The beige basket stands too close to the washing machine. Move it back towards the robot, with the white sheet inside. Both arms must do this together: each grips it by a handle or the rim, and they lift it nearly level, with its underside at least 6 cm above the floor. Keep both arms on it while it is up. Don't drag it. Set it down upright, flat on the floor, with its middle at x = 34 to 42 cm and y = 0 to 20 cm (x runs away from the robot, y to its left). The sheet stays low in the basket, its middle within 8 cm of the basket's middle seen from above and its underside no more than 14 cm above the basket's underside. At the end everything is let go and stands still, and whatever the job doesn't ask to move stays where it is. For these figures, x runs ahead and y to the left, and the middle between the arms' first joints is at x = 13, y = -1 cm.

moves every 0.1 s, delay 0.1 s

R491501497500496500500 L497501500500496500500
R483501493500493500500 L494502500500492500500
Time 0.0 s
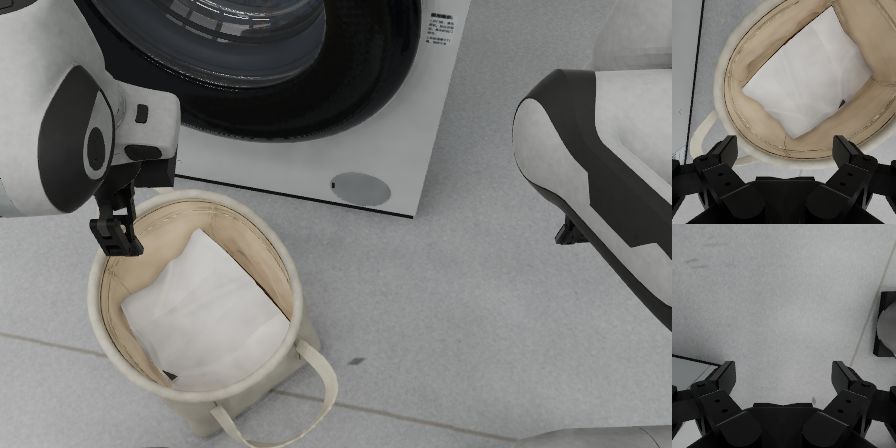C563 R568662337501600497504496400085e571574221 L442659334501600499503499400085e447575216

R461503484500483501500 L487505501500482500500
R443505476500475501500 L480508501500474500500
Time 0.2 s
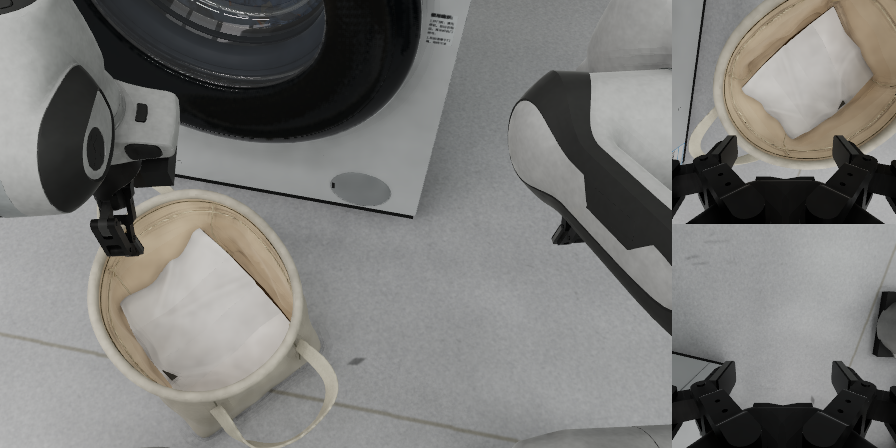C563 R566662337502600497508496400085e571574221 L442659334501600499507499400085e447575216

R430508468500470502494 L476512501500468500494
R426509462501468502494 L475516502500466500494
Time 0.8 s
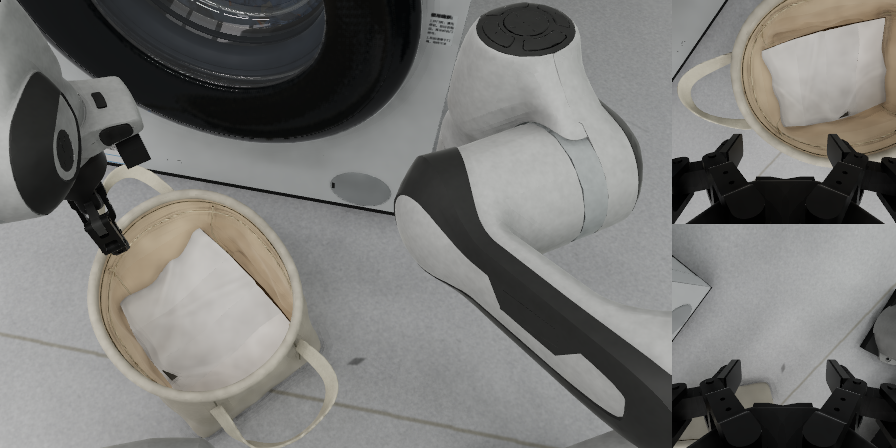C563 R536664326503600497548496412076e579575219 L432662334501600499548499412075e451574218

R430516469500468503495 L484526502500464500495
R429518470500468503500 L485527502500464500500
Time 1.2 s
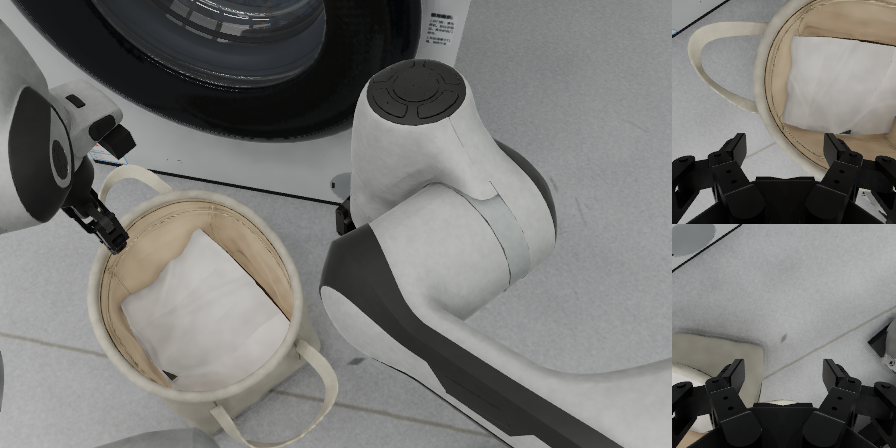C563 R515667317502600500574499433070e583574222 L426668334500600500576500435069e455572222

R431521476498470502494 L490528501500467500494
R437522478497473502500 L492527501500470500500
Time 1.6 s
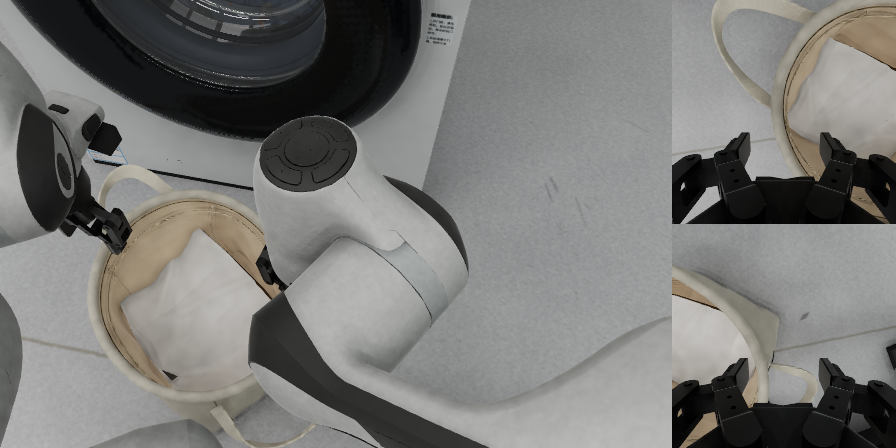C563 R494672308501600502592500462063e579570233 L423675335500600500594500466062e457571228

R479509496497492501500 L498511501500490500500
R488505498498495502500 L499508501500494500500
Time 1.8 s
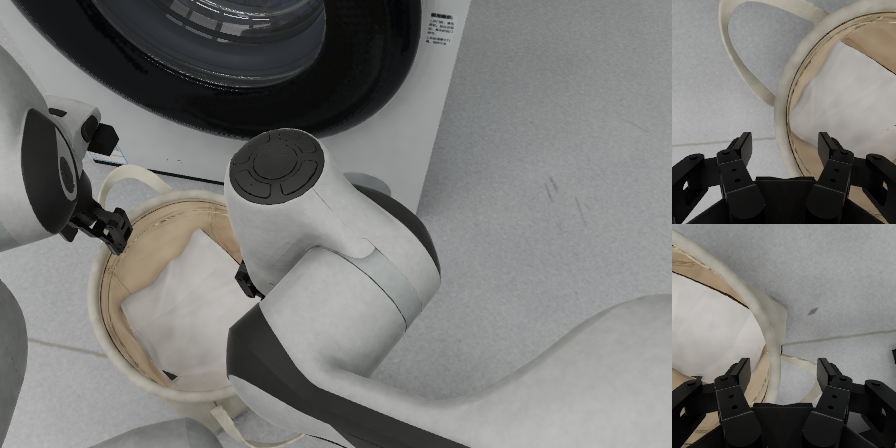C563 R490674307501600501595499468060e576569236 L422677335500600499596500472060e458570229

R493503499499497502500 L500507501500496500500
R495502499 L500506501501497500500
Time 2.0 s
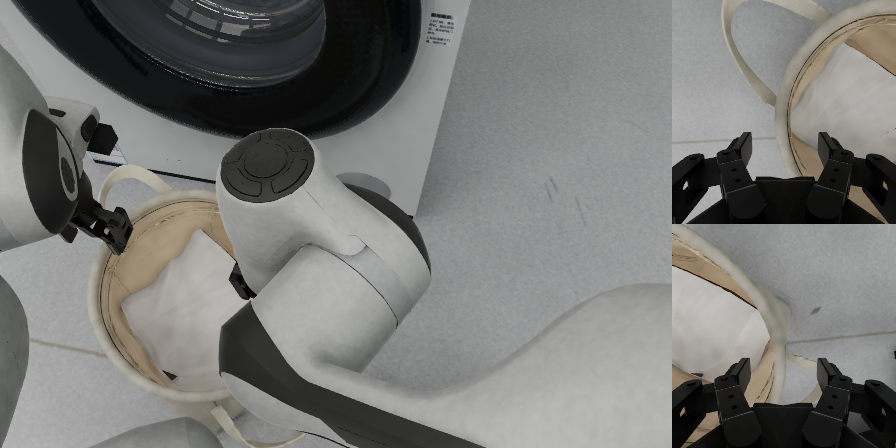C563 R488675307501600501595499469060e575568238 L422677335500600499597500474060e458570229

R495501498 L500506501
R496502498 L500506500
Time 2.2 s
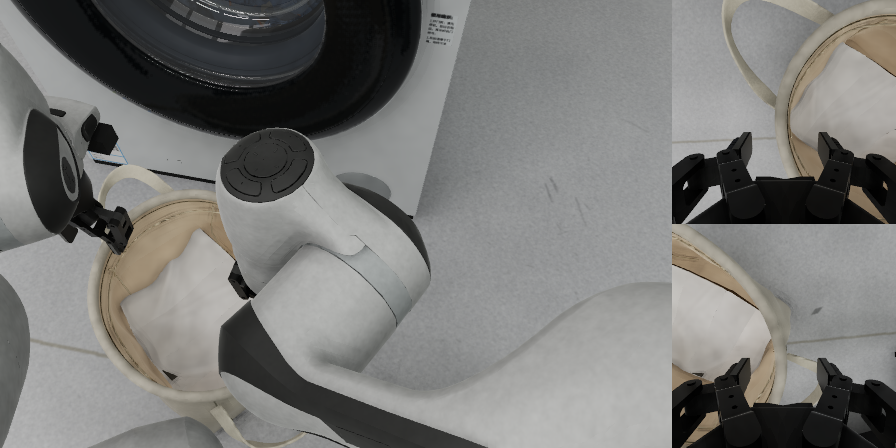C563 R488675307501600501595499470060e575568238 L422677335500600500597500474060e458570229

R496502498 L500506499
R497502498 L500504500
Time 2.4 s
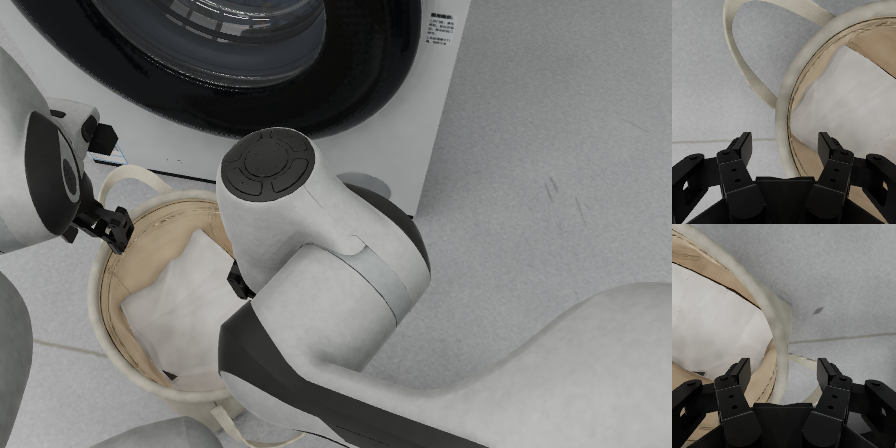C563 R488675307500600501596500470060e575568238 L422678335500600500597500476060e458570230

R498502498 L500502500
hold
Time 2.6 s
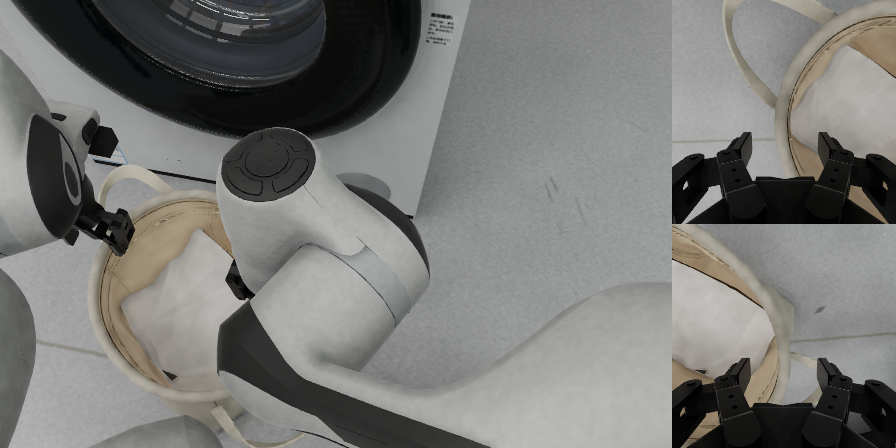C563 R487675307500600500596500471060e575568238 L422679335500600500597500476060e458570230

hold
hold
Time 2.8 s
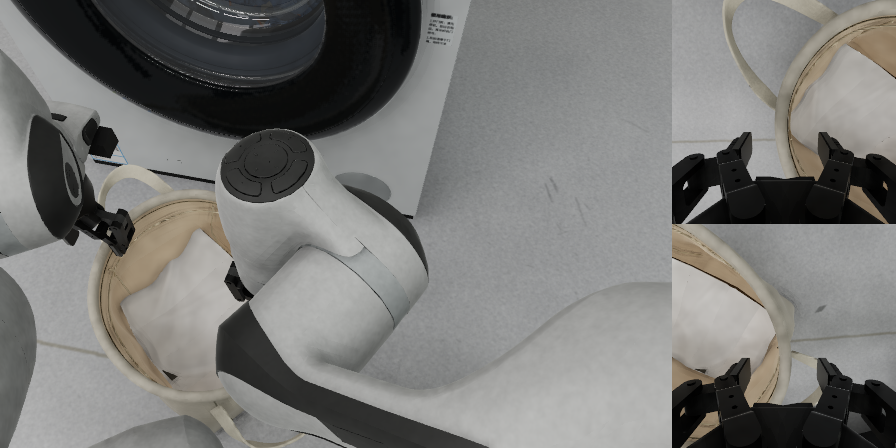C563 R487675307500600500596500471060e575568238 L422679335500600500597500476060e458570230

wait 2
R499508499 L499508500
R497516498 L499516499
R498526498 L499525498
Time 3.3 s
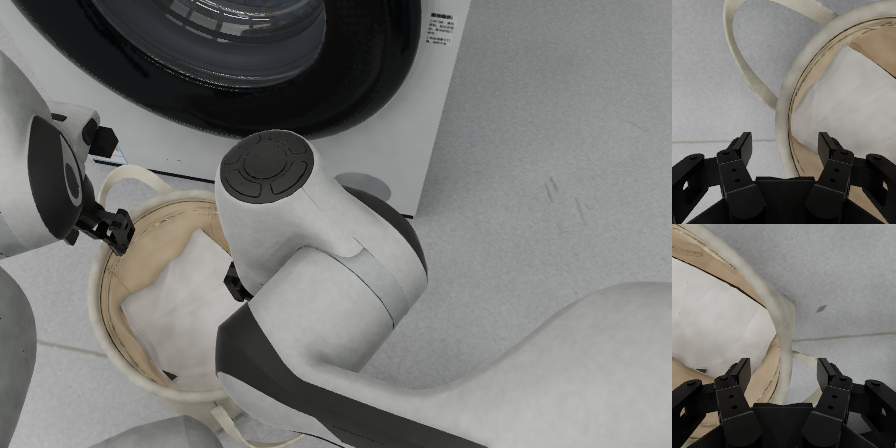C563 R486676307499600500596501471060e574568239 L422679335500600501597501476060e458570230

R500533498 L500532498
R501533499 L500531499
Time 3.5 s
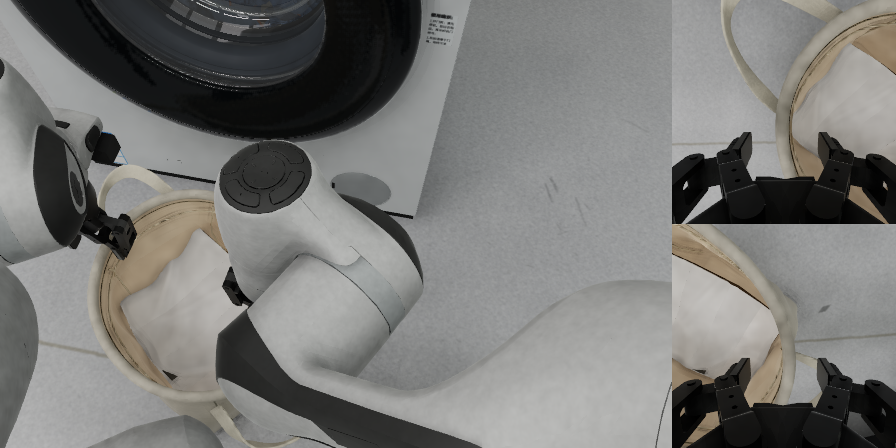C563 R486679307499600500596501472060e573568240 L422683335499600501597501477060e458570232

R502529499 L500527499
R501520500 L500519500
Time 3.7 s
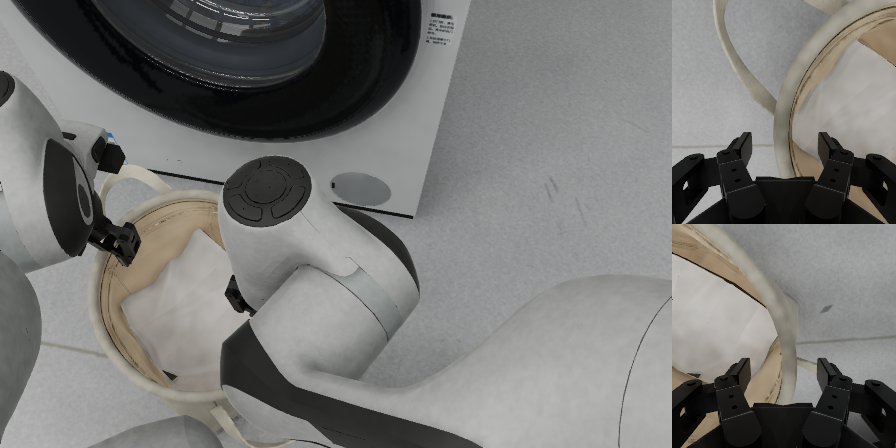C563 R486684306499600500596501472060e571567243 L422688335499600501597501477060e456569235

R501513500 L500512501
R501507501500502499460 L500507501499501500460
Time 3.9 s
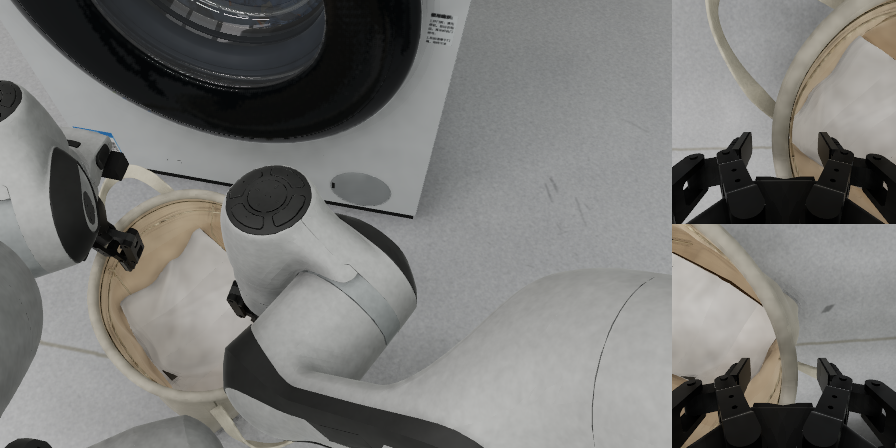C563 R486687306499600499596501472060e569567244 L422691334500600500597500477060e456568237

R502504501501502499460 L500504501499501500460
R502502501501502499460 L500502501500501500460
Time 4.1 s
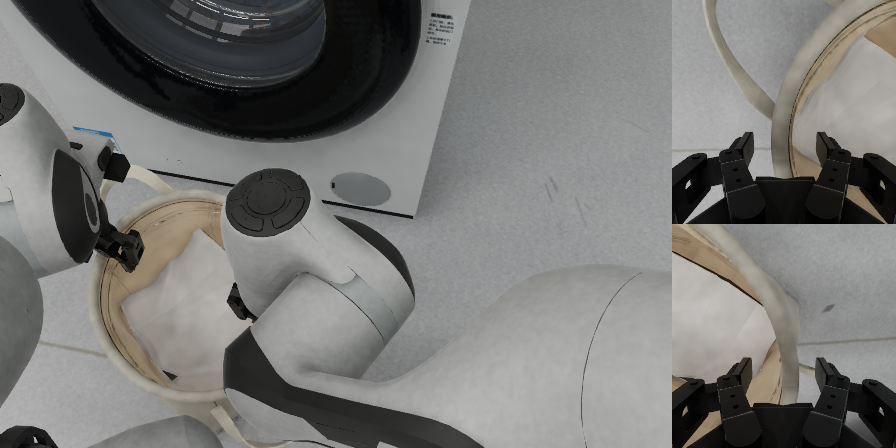C563 R486688306499600499596500472052e569567245 L422692334500600500597500476052e455568238

R502501502501502499460 L499501501500501500460
R502501502501502499461 L499500501500501500463
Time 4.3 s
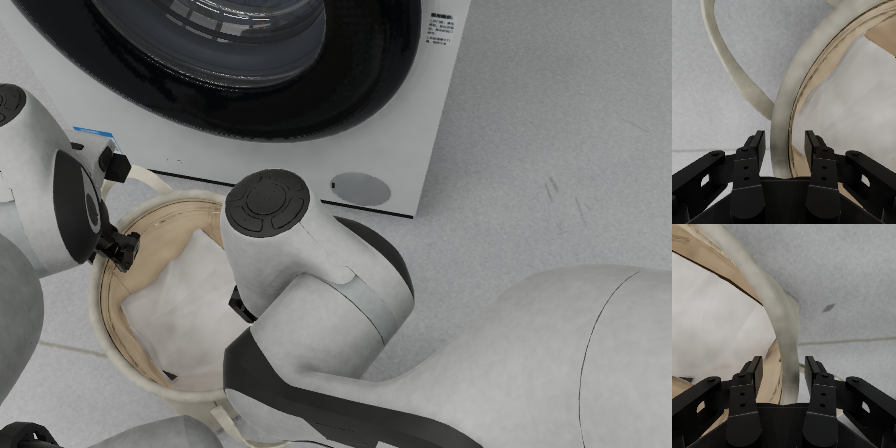C563 R486689306499600499596500473034e569567245 L422692335500600500597500476032e455568238

R502501502501502499470 L499500500500501500473
R502501502501502500480 L500501500500501500483
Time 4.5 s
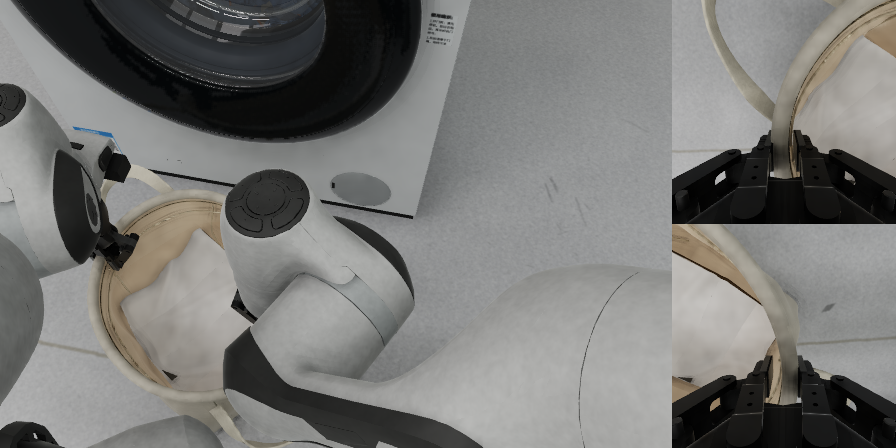C563 R486689306500600499596500472017e568567245 L422692335500600501597500477014e455568238

R499499503502501500487 L502501498499502500488
R499498504502501501488 L502502498499502500489
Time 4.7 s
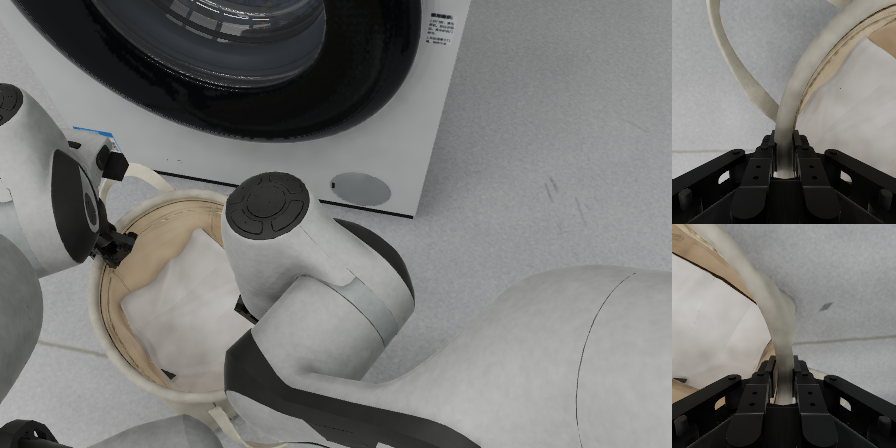C563 R486690305500600498596499472012e568567245 L421692335500600501597501477011e455568238

R499498504502501501488 L502502498499502499489
R499497504 L502502498
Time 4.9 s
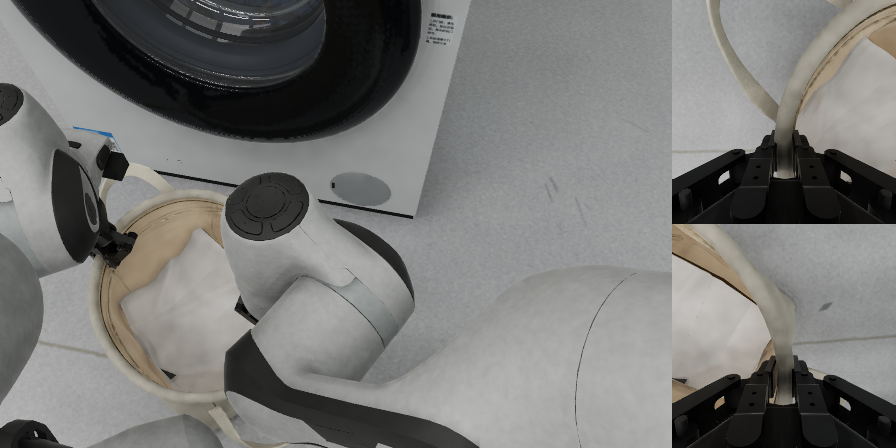C563 R486690305501600498596499472012e568567245 L421692335500600501597501477011e455568238

R499497504 L502502498
R499497504 L502502498
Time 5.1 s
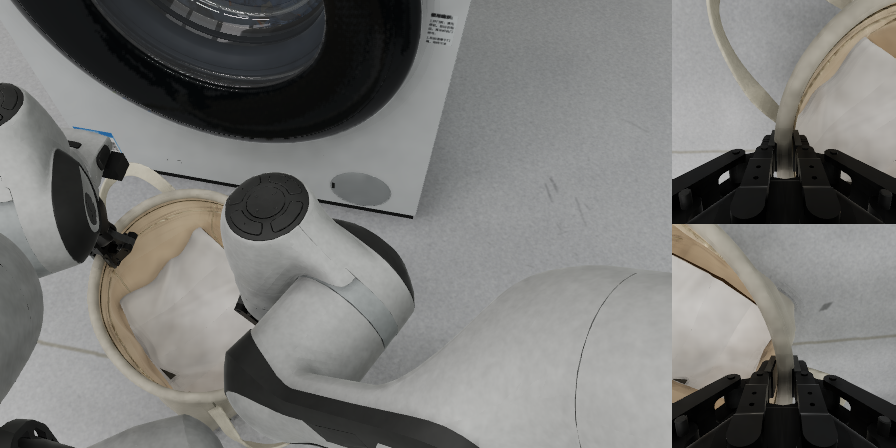C563 R486690305501600498596499471012e568567245 L421692335500600501597501477011e455568239

R499497504 L502502497
R499497504 L502502497
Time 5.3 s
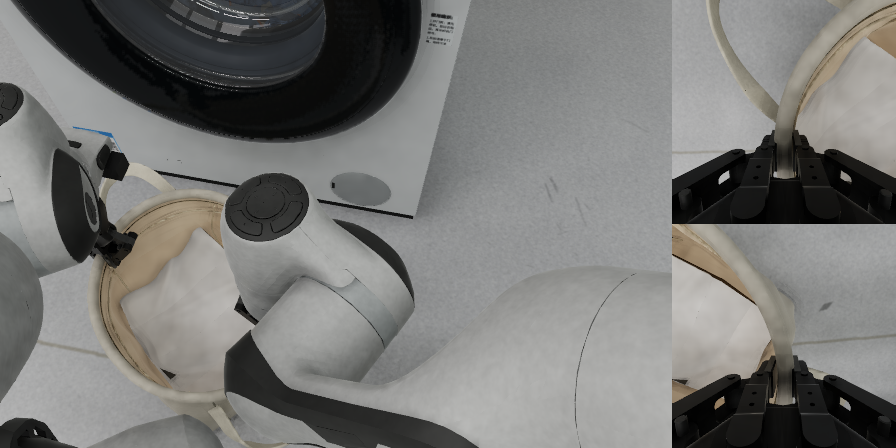C563 R486690305501600499596499471012e568567245 L421692335500600501597501476011e455568239

R499491504 L502495497
R499485504 L501489497
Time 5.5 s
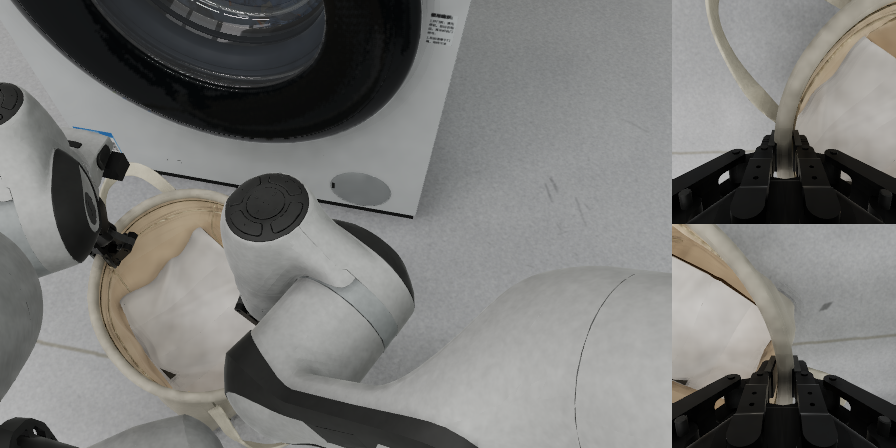C563 R486690305501600499596499470012e568567245 L421692335500600501597500476011e455568239

R499478504 L501482497
R499472503 L502476495
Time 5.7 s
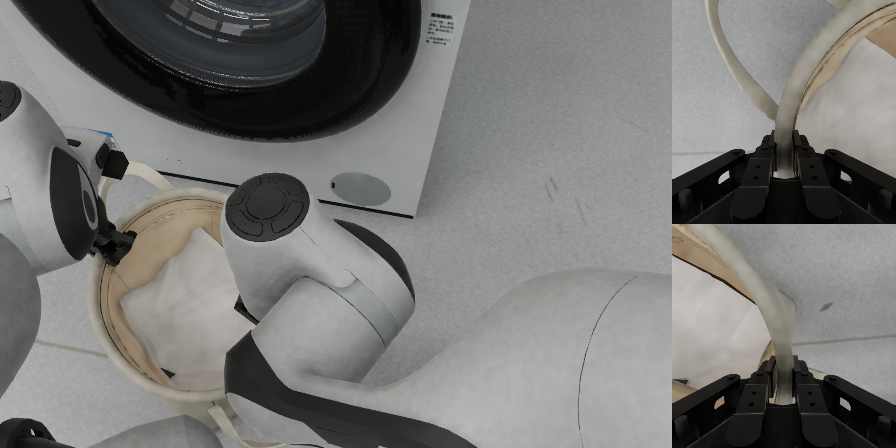C563 R486689306500600499596500470012e569567245 L421691336500600501597500475011e455568238

R505464499 L507468491
R510456495 L512461488
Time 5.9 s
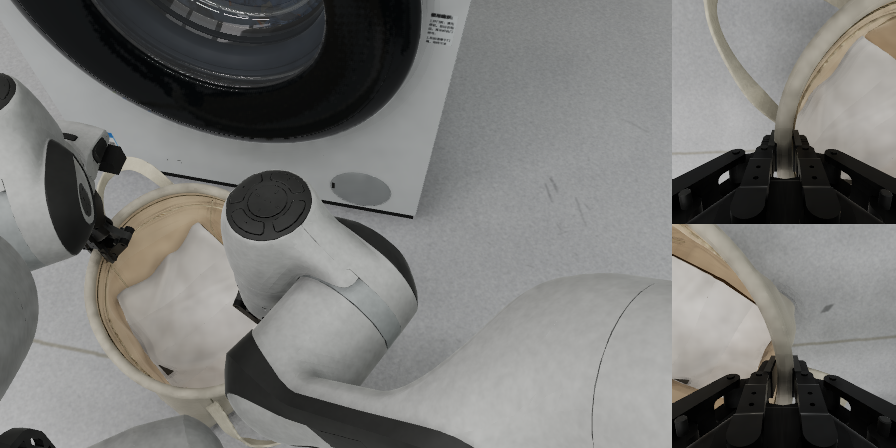C563 R486687306499600501596501470012e570567243 L421688336500600501597500475012e456568237

R521449492 L524455485
R531445488 L534451482
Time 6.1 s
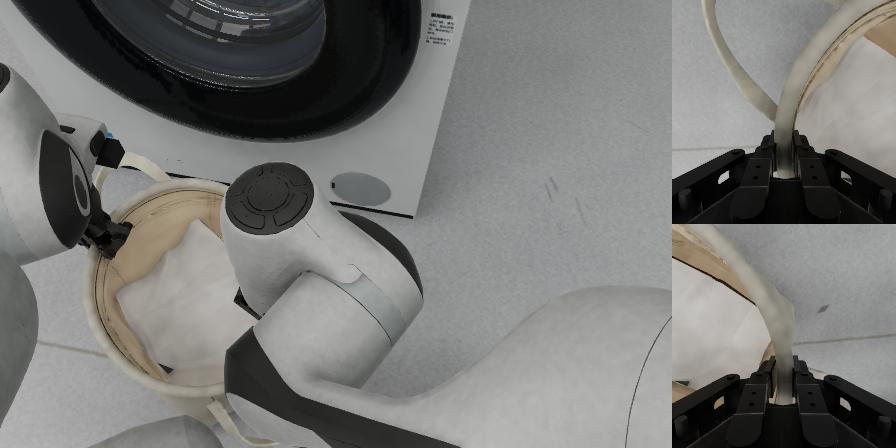C563 R488682306500600501595500470012e573568239 L423684335500600500597500474012e457569233

R538451485 L542456481
R542459484498498501490 L545463480
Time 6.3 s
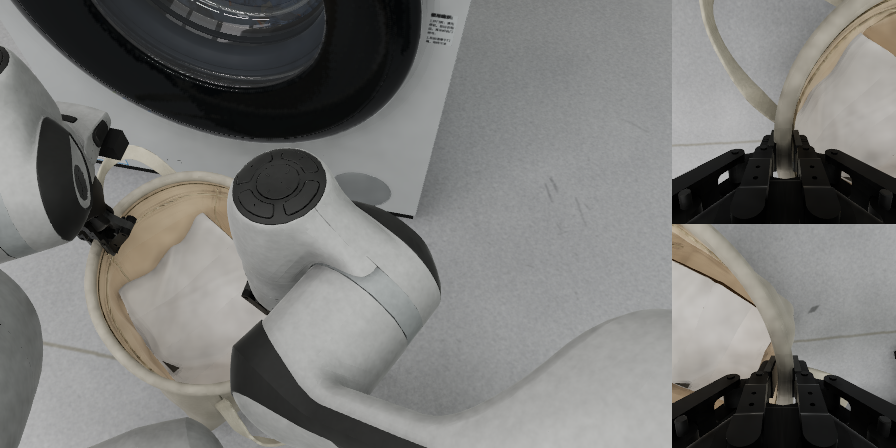C563 R492675305501600502595499469012e578570234 L426677334501600500597499474012e459571227

R537473485498498502490 L540476481
R530483487497498502490 L533486482
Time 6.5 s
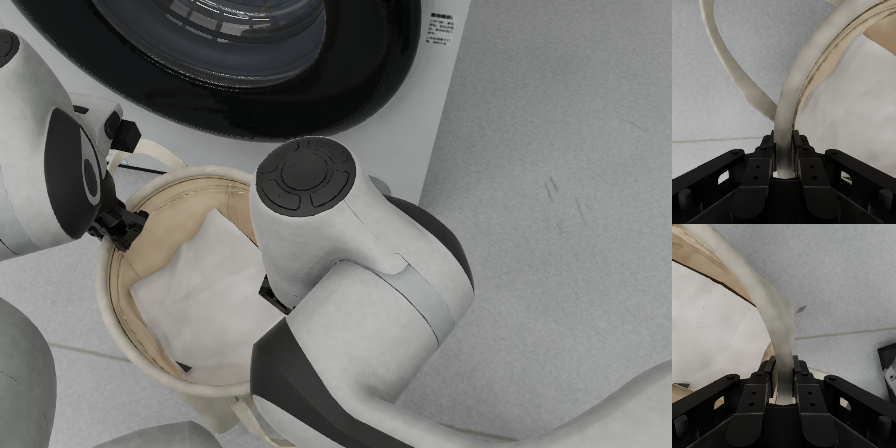C563 R497670303502600502595499469012e584573228 L432672333501600500596499474012e460574221

R519490490497498502490 L522493485
R510494491497497502490 L513498486499497501490
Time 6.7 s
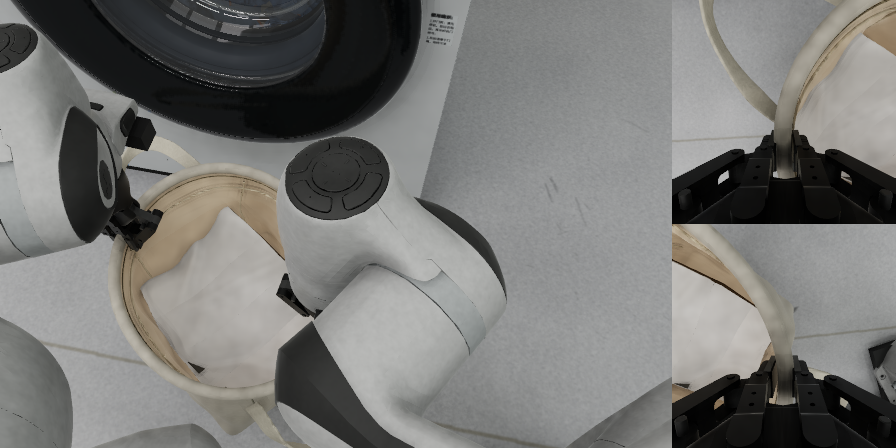C563 R502668302501600503595500469012e588575223 L437670332501600501596500473012e461576217

R505495493496497501490 L507500488498497501490
R502495493496497501490 L505500489498497501490
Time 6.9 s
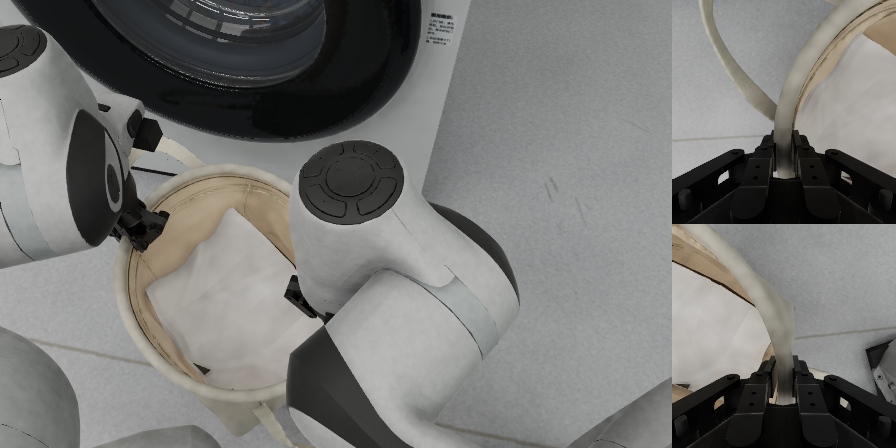C563 R503668302501600503595500469013e589576222 L438669331500600501596500474012e461576216

R501494494496497501490 L505499490
R501494494496497501490 L504499490
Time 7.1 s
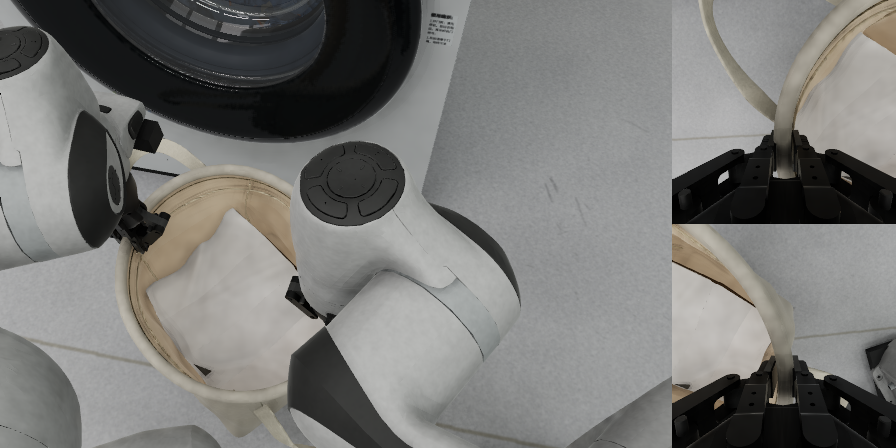C563 R503668302501600503595500469013e590576222 L438670331500600501597500474012e461577216

R500494494497498501490 L504498492
R498495495498499501490 L503498495
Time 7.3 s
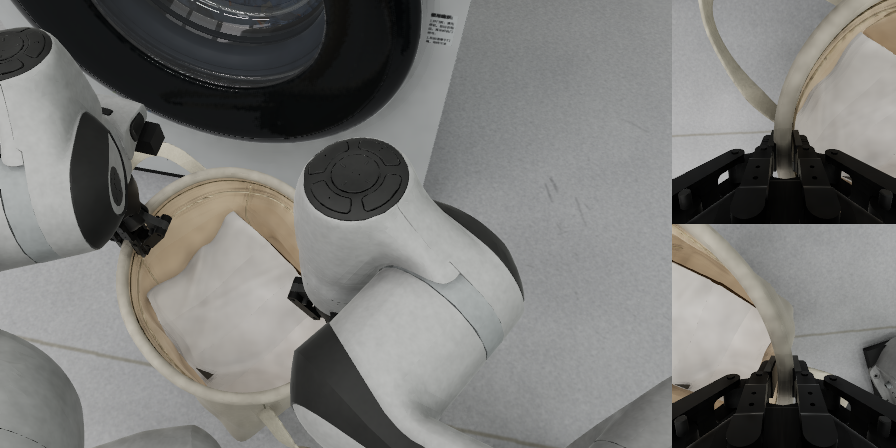C563 R504668301501600502595499470013e590576222 L438670329500600499597500475012e462577215

R497496497 L502498497
R496497498 L501499499
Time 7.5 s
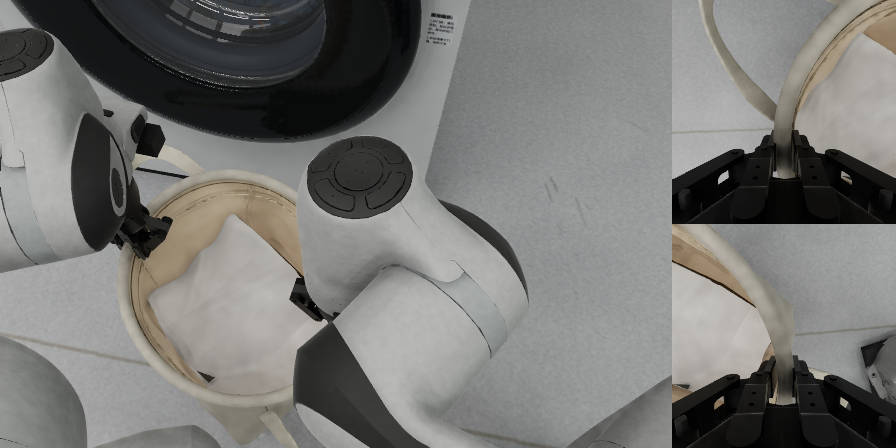C563 R504667301501600501596499470013e591577222 L439669329500600499597500475012e462577215

R496497498
R496497498
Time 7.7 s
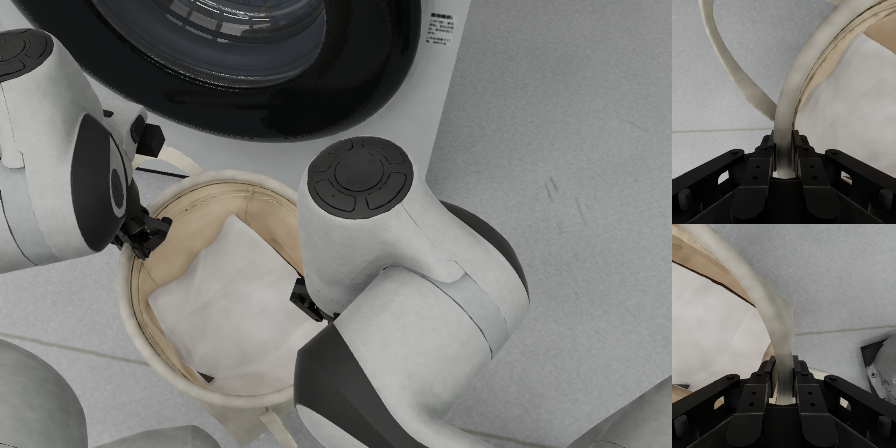C563 R504667300501600501596499471013e591577222 L439669328500600499597500476012e462578214

R496497498
R496497498
R496497498
R496497498
R496497498
R496497498
R496497498
R500506497 L505509499
R504514495 L509517497
R504529495 L509531498
R502540497 L507541500
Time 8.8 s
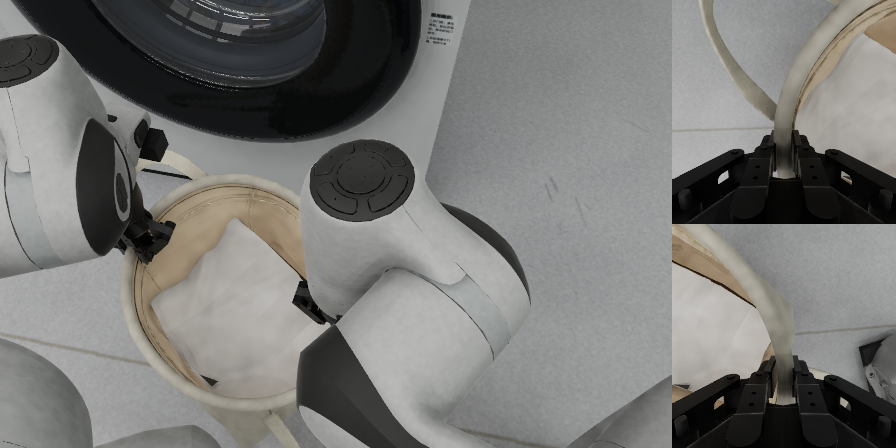C563 R506669300502600501596498471013e591577222 L440672327500600498597499476012e462578214

R499544499 L505544502
R496543500 L503544504
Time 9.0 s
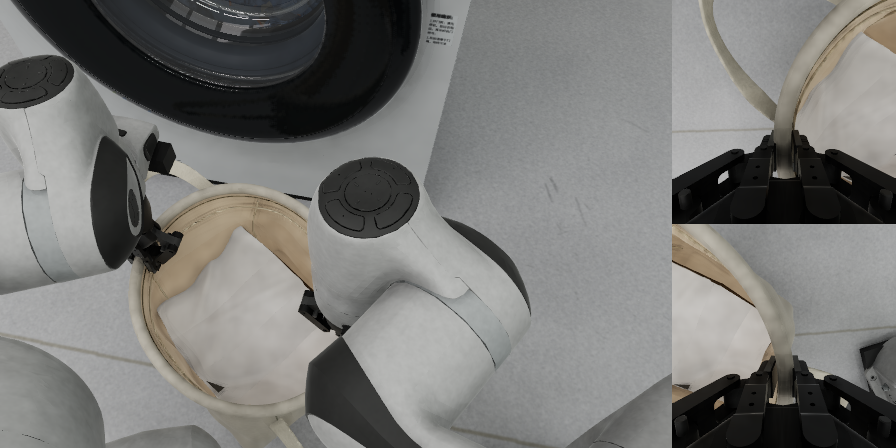C563 R507674299502600501596499471013e591577222 L441677326500600498597499476012e462577215

R495536500 L501537505
R494530501 L500531506
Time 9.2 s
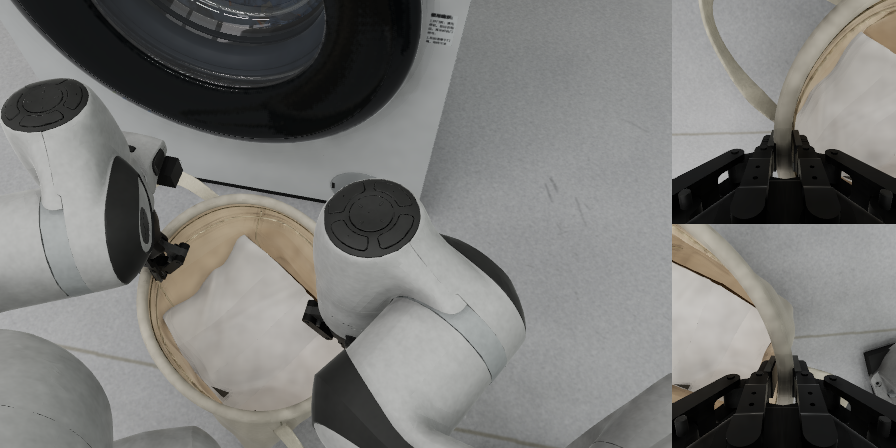C563 R507680299501600501596499472013e590576224 L441683326500600498597500477012e462576217

R493524501 L500525506
R494521501 L501522507
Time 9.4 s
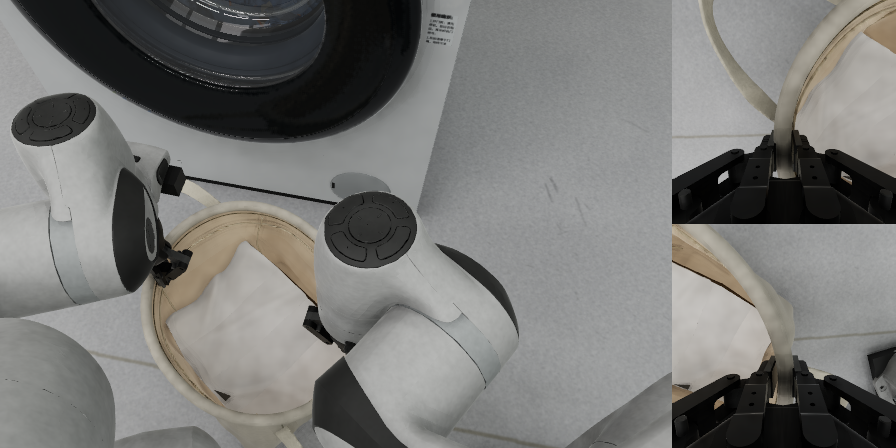C563 R507684299501600501596499472013e589574226 L441687326500600498597500477012e461575220

R494519501 L501520506
R494518500 L501519506
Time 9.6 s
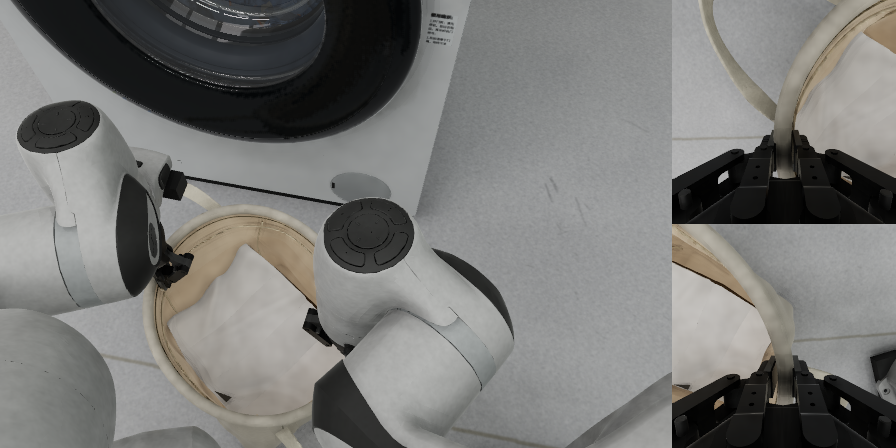C563 R507687299501600501596499472013e587573227 L441689326500600498597500477012e461574222

R494513500 L501515506
R494509500 L502511506
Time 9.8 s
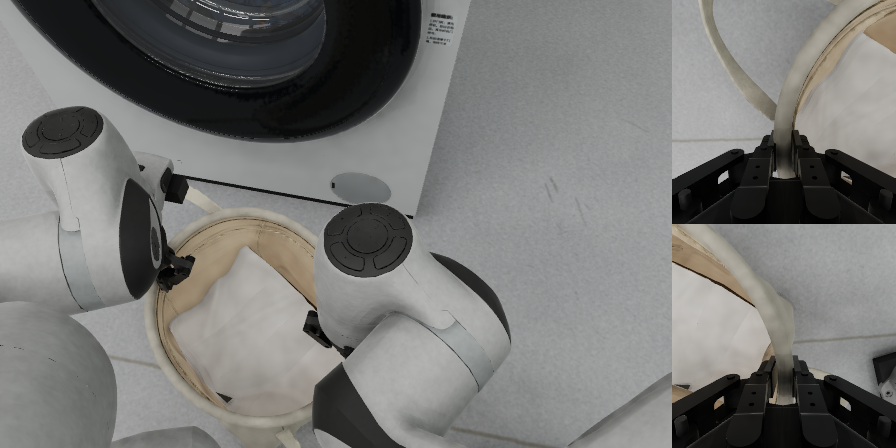C563 R507689299501600501596499472013e586573228 L441691326500600498597500477012e460573223

R495507500 L502508505
R495506500 L502508505
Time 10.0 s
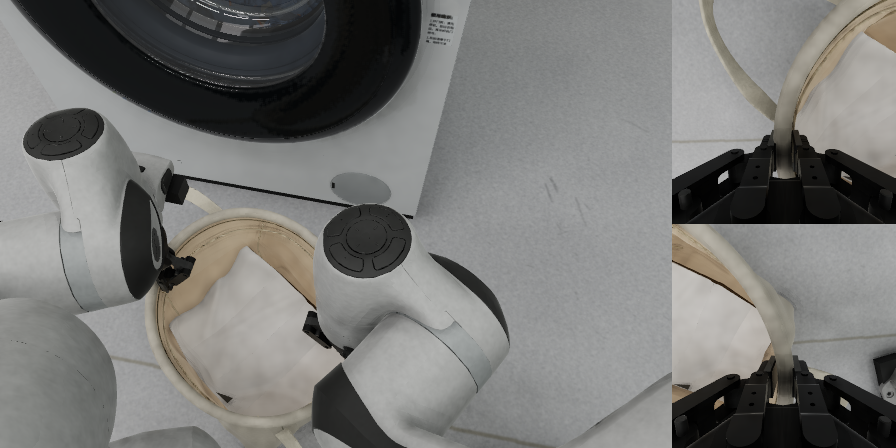C563 R507689299501600501596499472013e586572229 L441692326500600498597500477012e460573224

R495506500 L502508505
R495506500 L502508505
R495506500 L502508505
R495506500 L502508505
R495506500 L502508505
R495506500 L502508505
R495506500 L502508505
R495506500 L502508505
R495506500 L502508505
R495506500499501502540 L502507505502501500540
R495505500499501502540 L502507505502501500540
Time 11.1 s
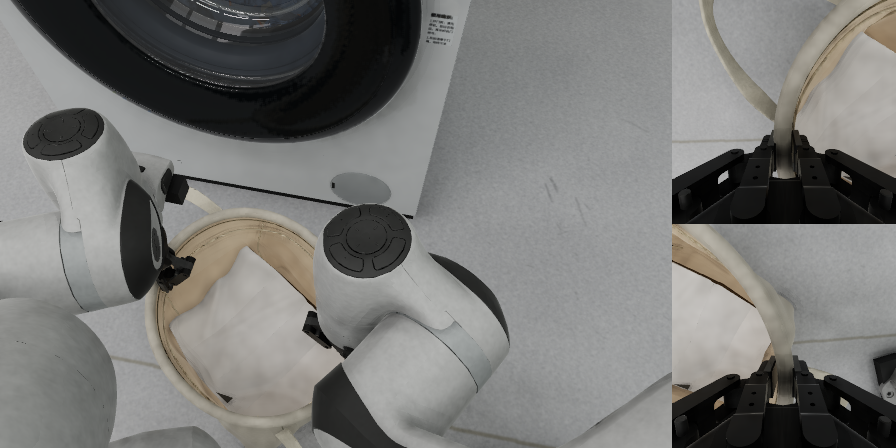C563 R507689299501600501596499472013e586572229 L441692326500600498597500477012e460573224

R495504500499501502540 L502506505502501500540
R501506496498500499540 L501501509503500500540
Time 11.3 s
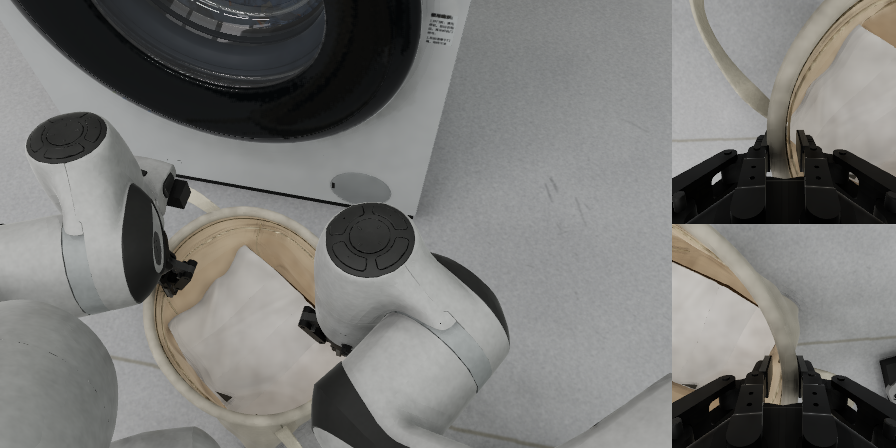C563 R505688301498600502596502471026e586572229 L441693325500600497597499476026e460573224

R504496493497500497540 L499485514504500500540
R505485492497499497540 L498472515504499500540
